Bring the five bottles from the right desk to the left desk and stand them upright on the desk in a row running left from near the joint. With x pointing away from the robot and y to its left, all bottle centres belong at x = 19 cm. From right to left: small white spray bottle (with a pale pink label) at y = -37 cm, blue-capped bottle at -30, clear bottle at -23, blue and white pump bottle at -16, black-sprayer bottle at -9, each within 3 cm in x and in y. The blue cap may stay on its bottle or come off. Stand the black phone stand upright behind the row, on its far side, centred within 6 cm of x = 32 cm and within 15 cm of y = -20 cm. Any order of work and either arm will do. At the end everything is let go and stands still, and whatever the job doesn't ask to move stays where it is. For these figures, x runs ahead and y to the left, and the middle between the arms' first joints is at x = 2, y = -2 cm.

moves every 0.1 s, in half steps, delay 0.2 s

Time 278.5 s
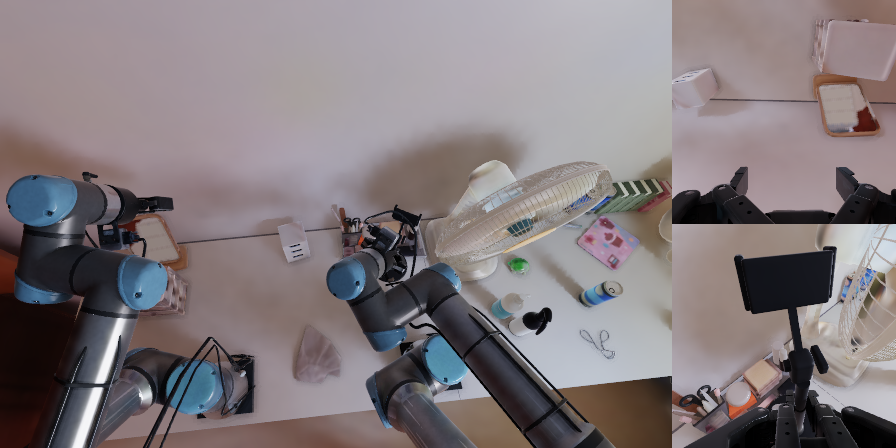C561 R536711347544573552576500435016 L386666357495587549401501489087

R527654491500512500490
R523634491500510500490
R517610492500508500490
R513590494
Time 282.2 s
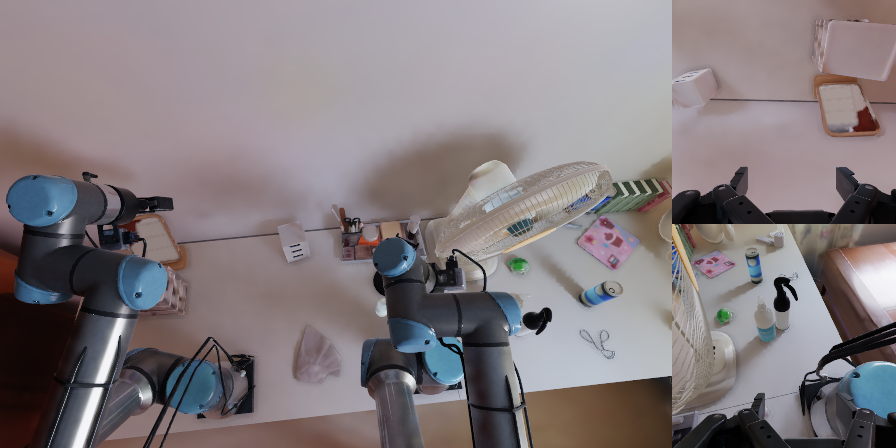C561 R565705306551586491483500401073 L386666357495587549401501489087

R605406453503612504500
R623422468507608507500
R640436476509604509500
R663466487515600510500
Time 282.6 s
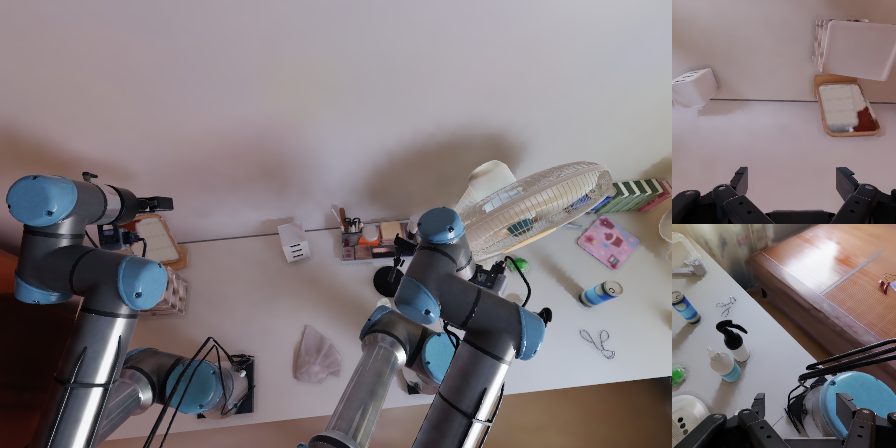C561 R577693298539587470439500421073 L386666357495587549401501489087

R680492493521596513500
R693530507525590511500
R699562520529586510500
R685584534529574508500
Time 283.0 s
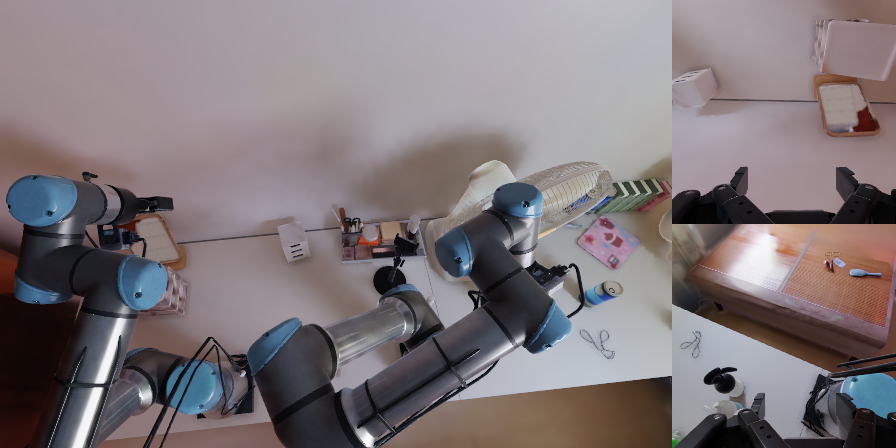C561 R595688297520590461412500453073 L386666357495587549401501489087

R669598546528564506500
R648598554524554503500
R632596557522546503500
R610586553518538502500
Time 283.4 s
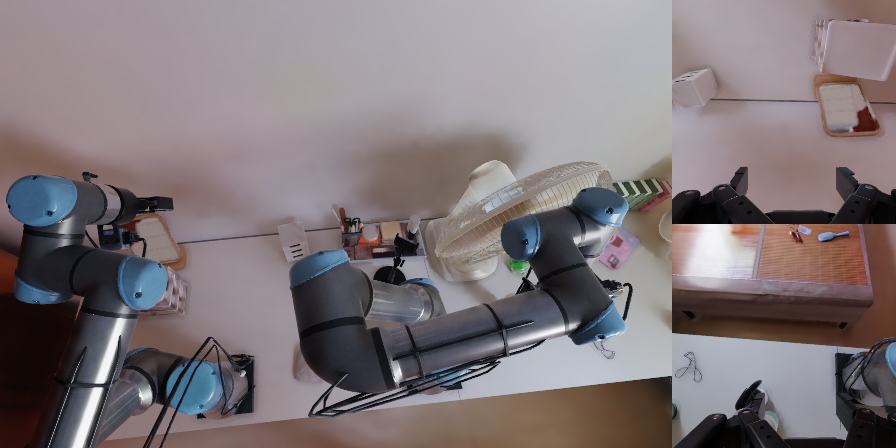C561 R618696301505595468401500484073 L386666357495587549401501489087

R595576549516532500500
R577560540512524500500
R564550535510520499500
R545534524508514499500
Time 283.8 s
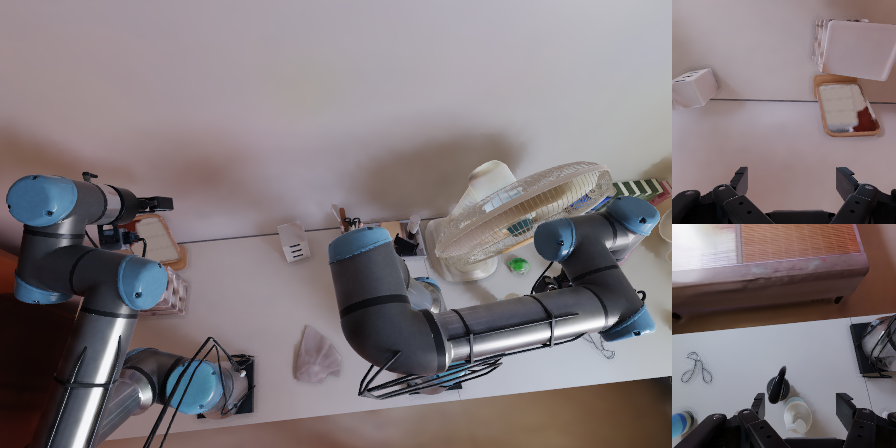C561 R632706307500597475400500501073 L386666357495587549401501489087

R530520516506508499500
R517512508504506501500
R509506505
R506502503
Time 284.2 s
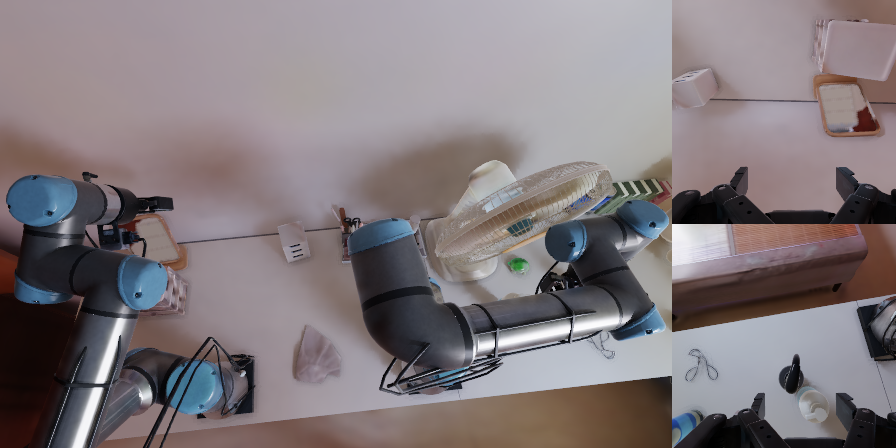C561 R638711311498598479400500507073 L386666357495587549401501489087

hold
hold
hold
hold
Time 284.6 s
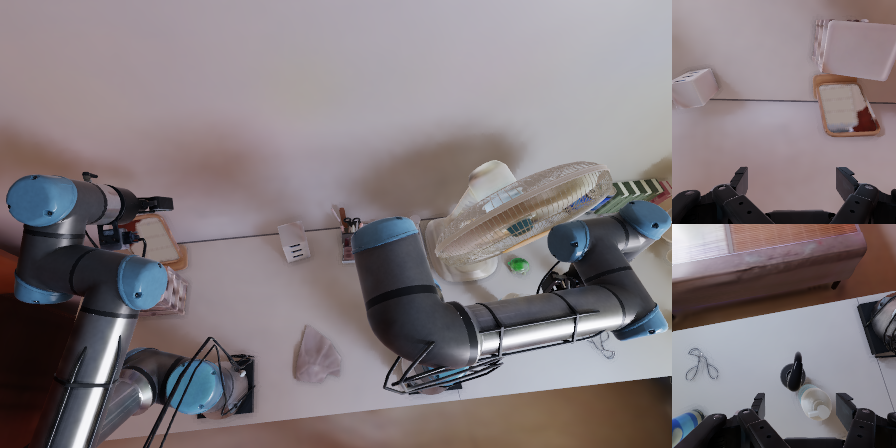C561 R639712311498598479400499508073 L386666357495587549401501489087

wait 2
R499516496
R497530494
R495558489
R494580485
R494596481
R495608479
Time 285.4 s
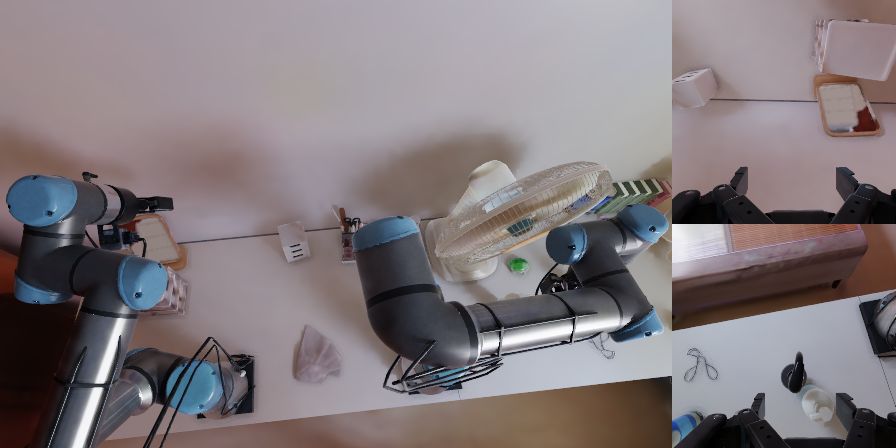C561 R639715311498598480400500509073 L386666357495587549401501489087

R497604479498498500472
R496596481498498500472
R496580483498498500472
R496564485
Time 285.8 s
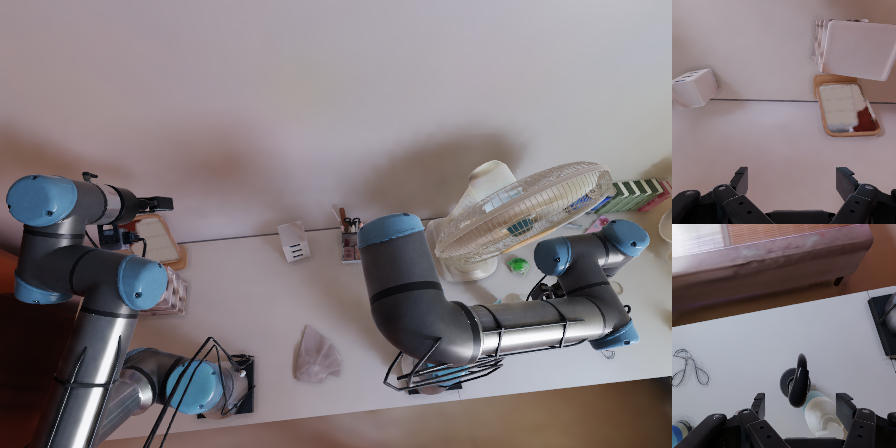C561 R638726308498598480400500509073 L386666357495587549401501489087

R497544490500500500460
R497526494500500500460
R497516496500500500460
R498508498500500500460
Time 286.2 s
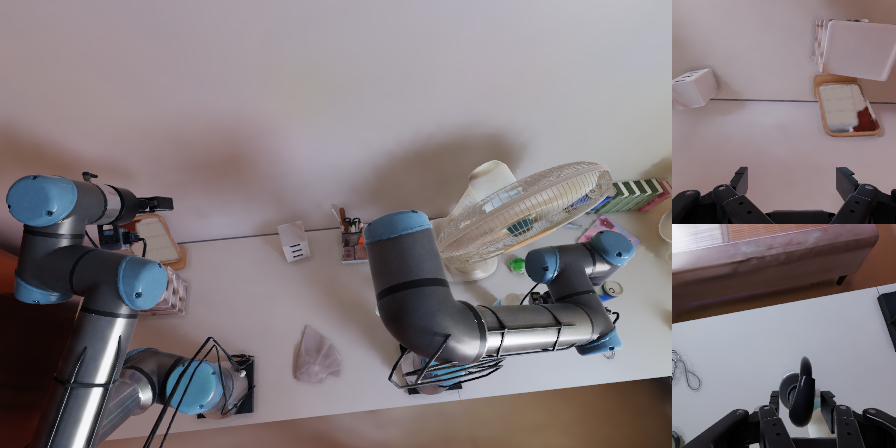C561 R638734307499598479400500508045 L386666357495587549401501489087

R498506500500500500465
R498504500500500502479
R498504500500500502479
R496504499500500502479
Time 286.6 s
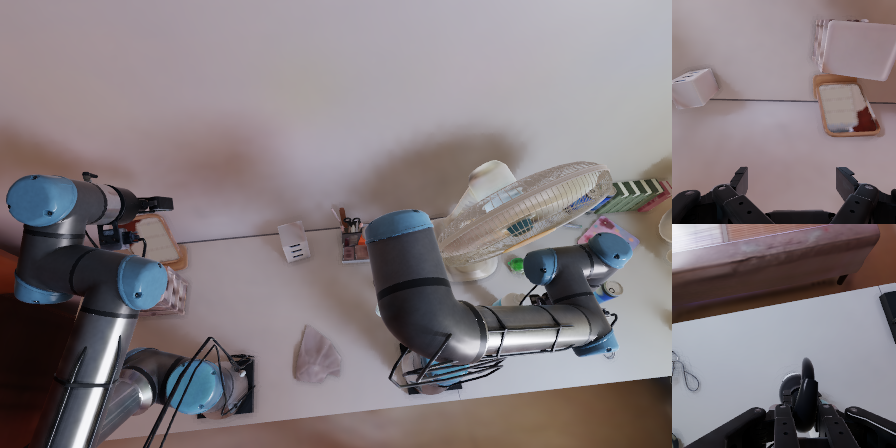C561 R638736306499598479400501508021 L386666357495587549401501489087

R496504499
R496502499
R496502499
R496502499
R498478488
R497452475
R472404452492498501490
R450360431486496500490
R401332427480494501490
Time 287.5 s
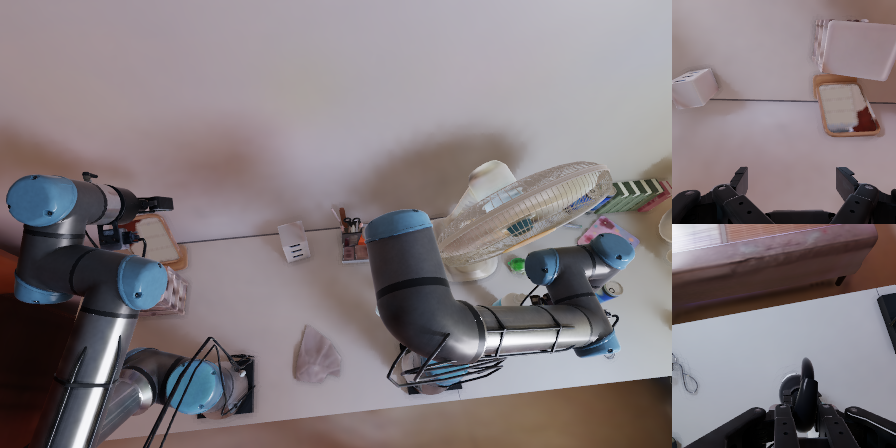C561 R638734305498598479400500508021 L386666357495587549401501489087

R360314429476492501490
R326318455480492501490
R307326481484492500490
R301342510492492499490
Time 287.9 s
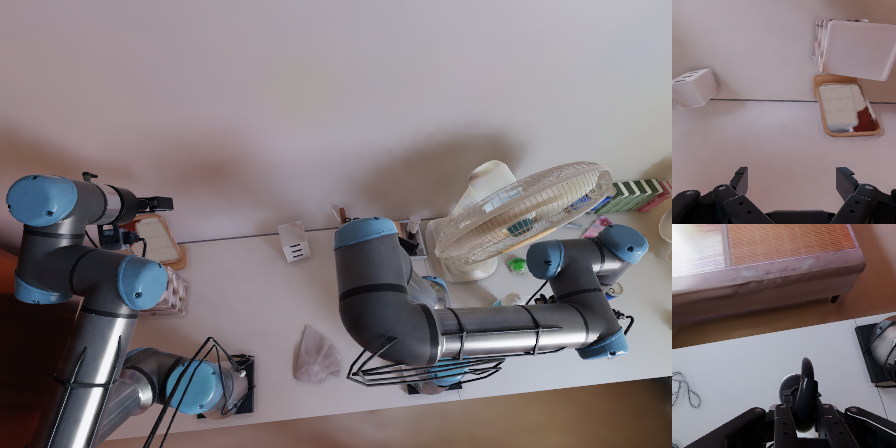C561 R628715297498596472400500506021 L386666357495587549401501489087

R300356531498492500490
R301372545504490499490
R300382553508490499490
R297398560512490500490
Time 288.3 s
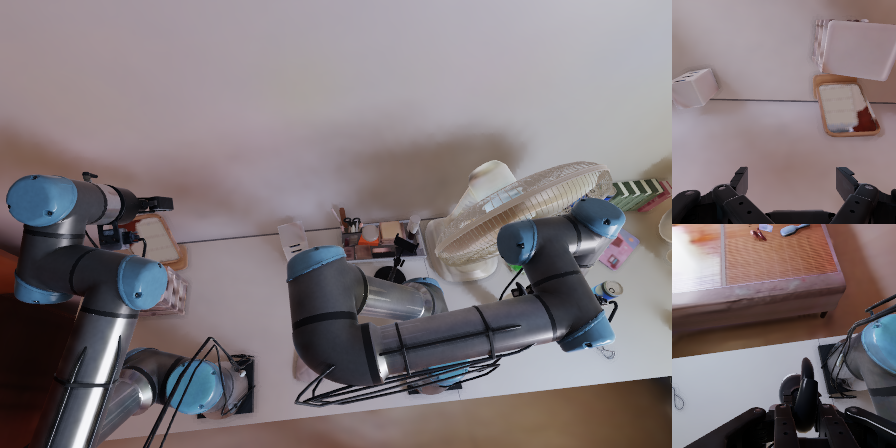C561 R606696298499595468400500503021 L386666357495587549401501489087

R294410564514490500490
R290438564516492500490
R286462563516494502490
R285500555512498502490
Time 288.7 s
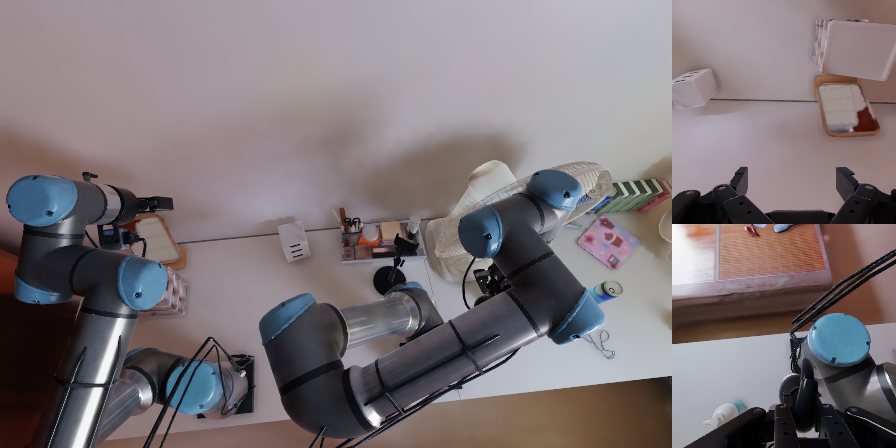C561 R582683305501596472400500499021 L386666357495587549401501489087

R286532549508502501490
R286566535500506502490
R287590523496508501490
R291610511494510501490
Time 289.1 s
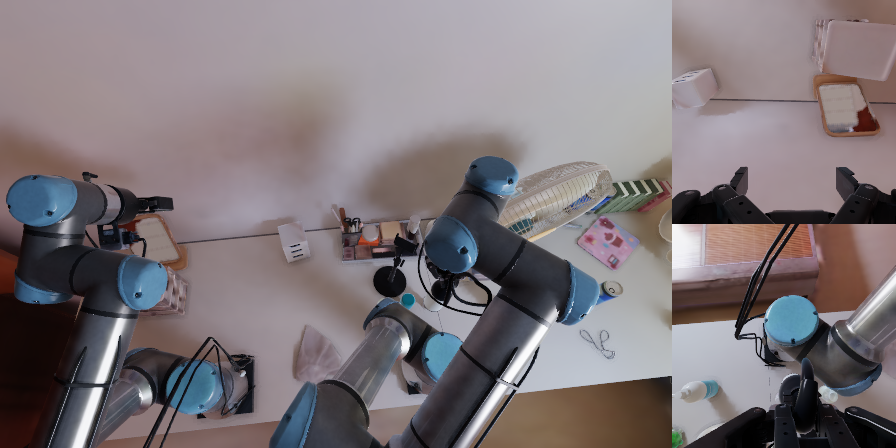C561 R557681314501598478400500498021 L386666357495587549401501489087

R296622502492512499490
R305634499494512499490
R312642500498512500490
R331644500500510500490
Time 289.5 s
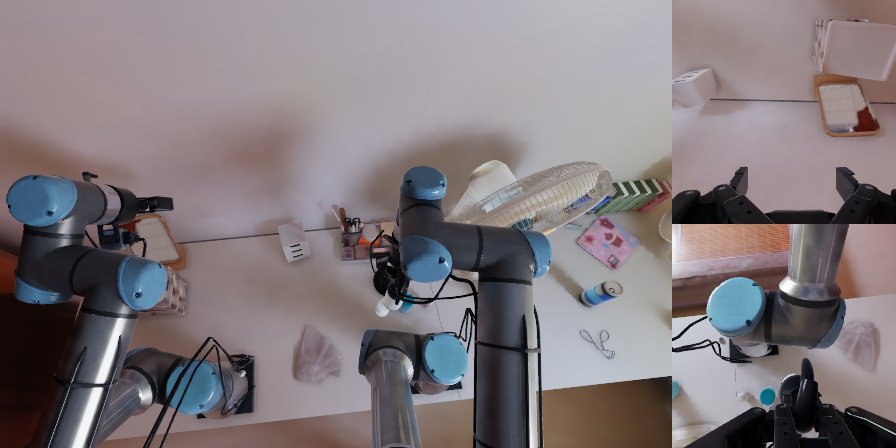C561 R532694317499597477400500502021 L386666357495587549401501489087

R348642503504508501490
R371640499504506499490
R389638500506504499490
R416628497
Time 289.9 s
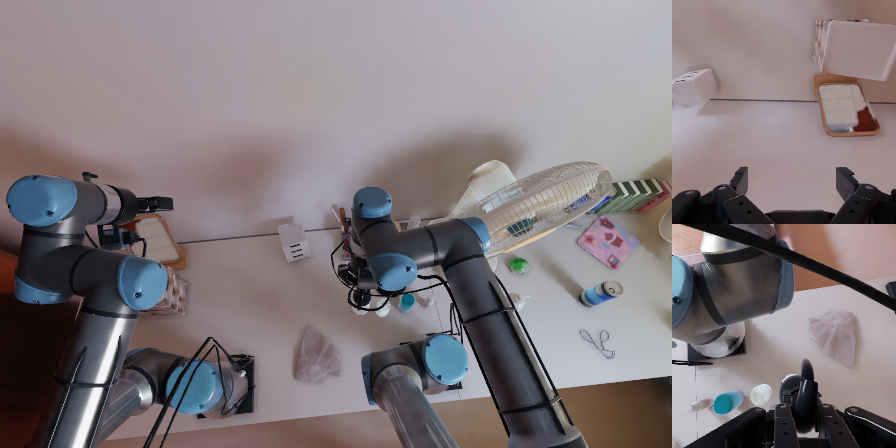C561 R511710318498597477400500506021 L386666357495587549401501489087

R436620498
R458602497
R472586496
R484560496
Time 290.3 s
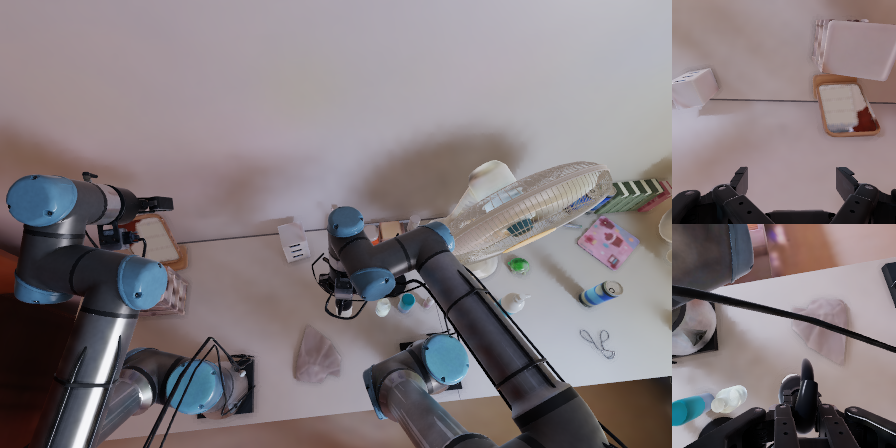C561 R500726318498598479400500508021 L386666357495587549401501489087

R492538497
R496522498
R498510498
R498506498
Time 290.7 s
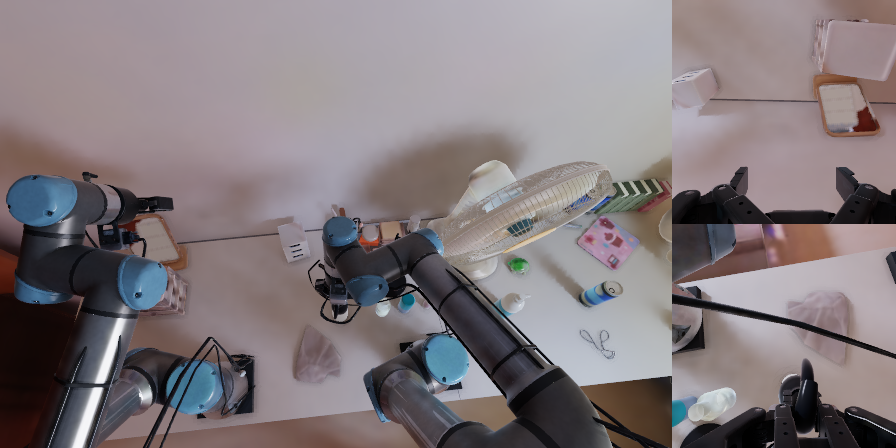C561 R497734318498598479400500508021 L386666357495587549401501489087

hold
hold
hold
R500500498500502500532
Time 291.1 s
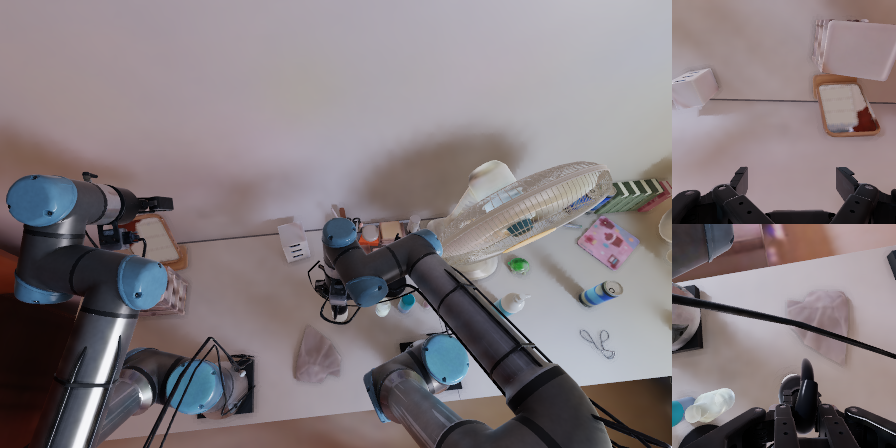C561 R497735318498598479400500508021 L386666357495587549401501489087

R500498498500502500532
R502498498500502500532
R502498498500500500532
R502498500500500500529
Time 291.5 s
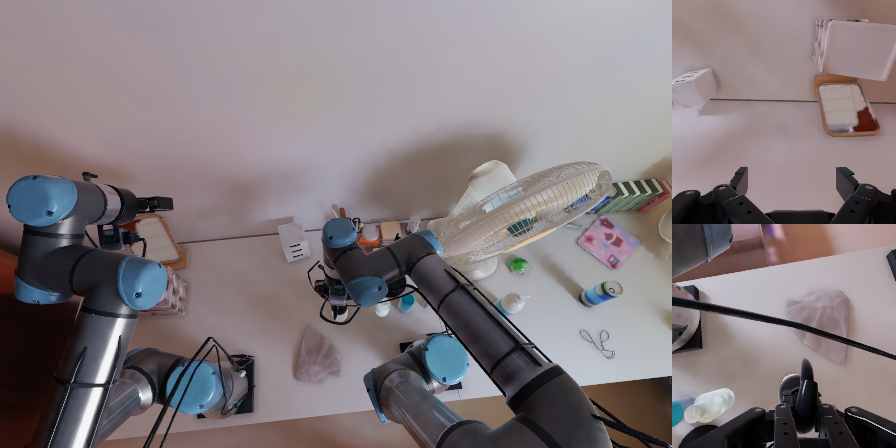C561 R497735318498598479400500508022 L386666357495587549401501489087

R502498500500500500512
hold
hold
hold
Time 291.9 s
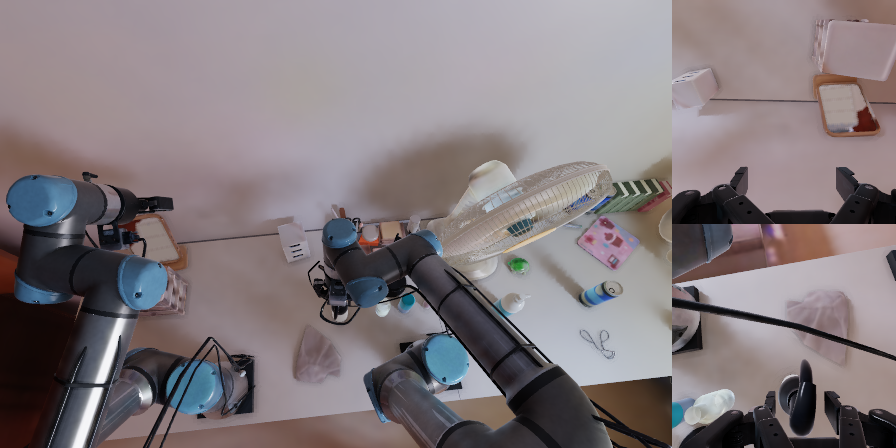C561 R497735318498598479400500508053 L386666357495587549401501489087

R499474506
R501448510
R510398519
R519356527500502500500
R550342523496506499500
R578340518494510501500
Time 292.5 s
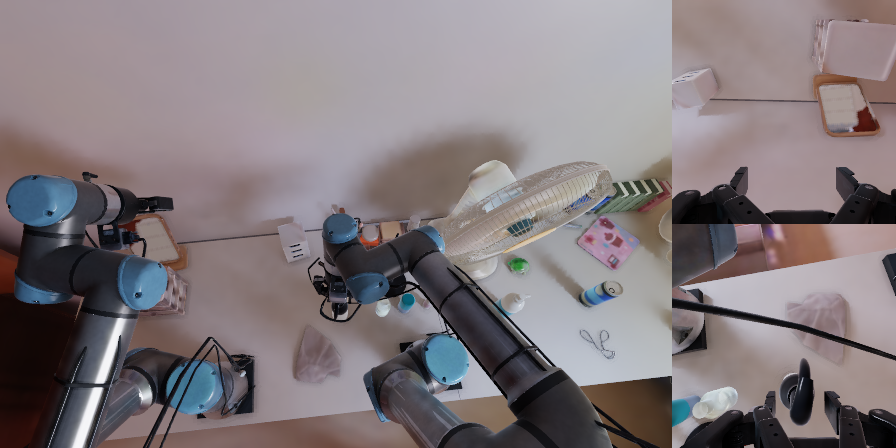C561 R498729319498598479400500508053 L386666357495587549401501489087

R627360498492518501500
R666380483490524503500
R688402462488528502507
R699420445488532502507
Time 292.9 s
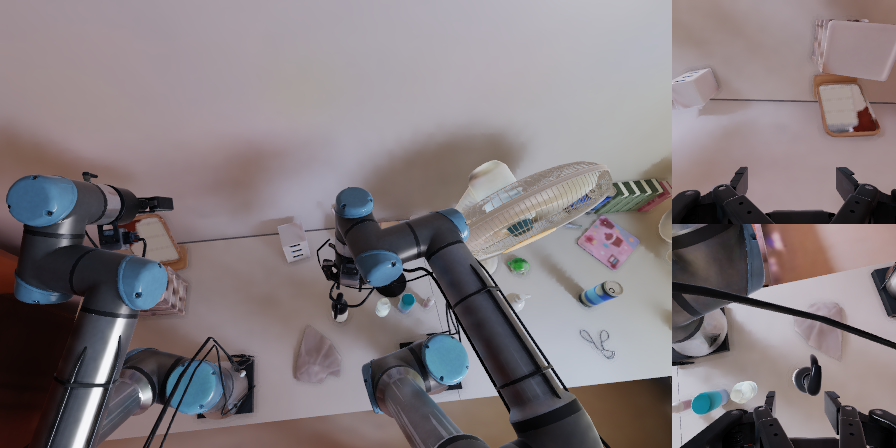C561 R507711321497597477401500512053 L386666357495587549401501489087

R694430432488534502507
R685436423490536503507
R672440421490538503500
R658444420491538505500
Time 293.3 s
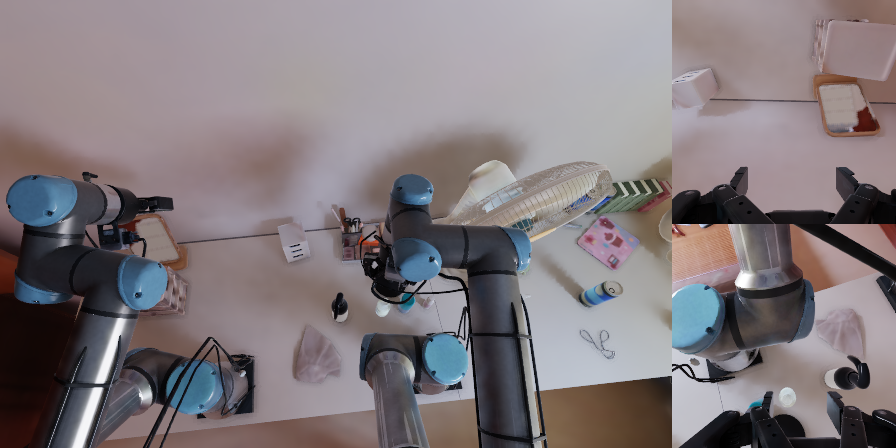C561 R531700316493596473403500525058 L386666357495587549401501489087

R647450424491540505500
R639456427491542505500
R641468436489546505500
R646480444489550507500
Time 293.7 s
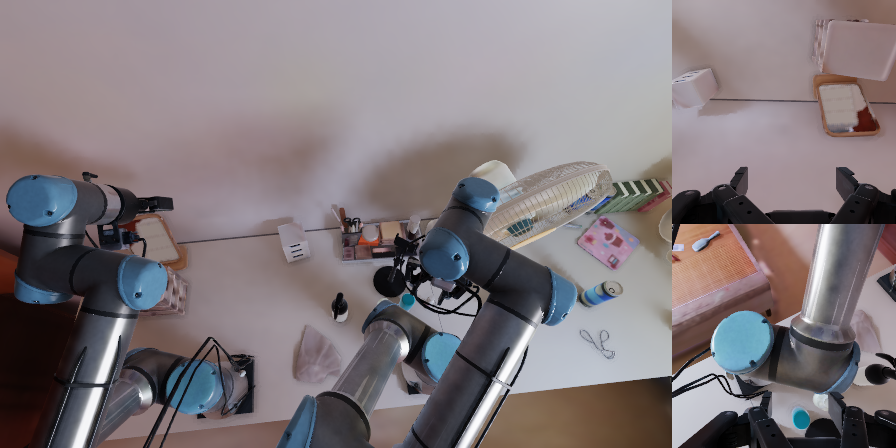C561 R551693308487595471408500540060 L386666357495587549401501489087

R664504461493560505500
R681524475496568503500
R695550503500574500500
R705570525504580497500
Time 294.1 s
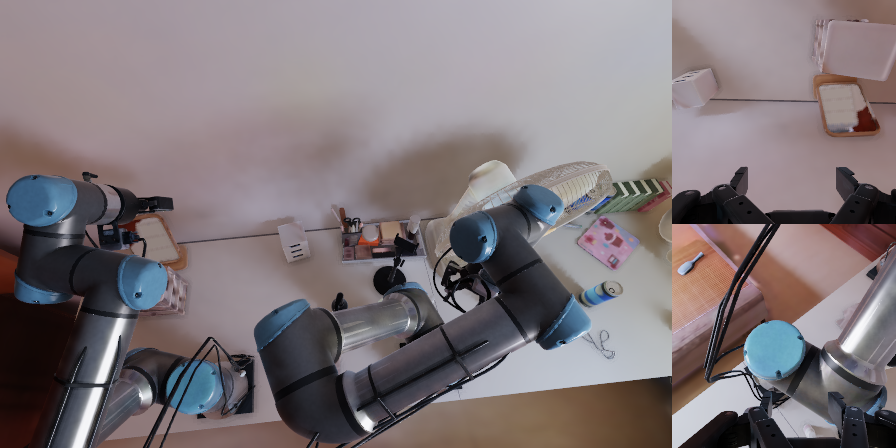C561 R569691301479593471419500558060 L386666357495587549401501489087

R703582549507580491500
R701590566510580487500
R686586573508572485500
R672582573508566485500
